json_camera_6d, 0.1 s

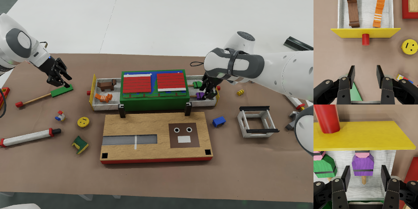R 224 -52 976, -25 56 79, 3 82 -57, 54. L -409 -104 924, 36 52 77, 4 82 -57, 45. Camera 827, 0 -57 -82
{"right": {"position": [0.224, -0.052, 0.976], "rotation": [0.967, 0.122, 0.224, 0.029, 0.820, -0.571], "gripper": 0.054}, "left": {"position": [-0.409, -0.104, 0.924], "rotation": [0.930, -0.240, -0.277, 0.042, 0.821, -0.570], "gripper": 0.045}}

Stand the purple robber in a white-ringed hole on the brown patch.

{"right": {"position": [0.218, -0.049, 0.989], "rotation": [0.964, 0.136, 0.230, 0.022, 0.818, -0.575], "gripper": 0.053}, "left": {"position": [-0.409, -0.104, 0.924], "rotation": [0.930, -0.242, -0.277, 0.044, 0.820, -0.570], "gripper": 0.044}}
